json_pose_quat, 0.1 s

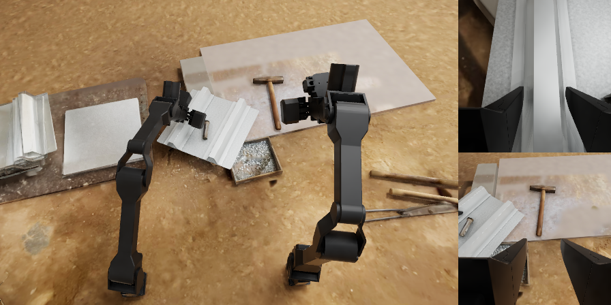R 388 -282 337, 74 8 -67, 10 -99 0, 34. L 604 89 60, 55 -27 -79, -45 -89 -1, 39. Camera -119 -40 925, 53 -2 -85, -6 -100 -1
{"right": {"position": [0.388, -0.282, 0.337], "rotation": [0.020, -0.913, -0.049, -0.405], "gripper": 0.034}, "left": {"position": [0.604, 0.089, 0.060], "rotation": [0.072, 0.920, -0.218, 0.317], "gripper": 0.039}}

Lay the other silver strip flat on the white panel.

{"left": {"position": [0.603, 0.089, 0.059], "gripper": 0.056}}
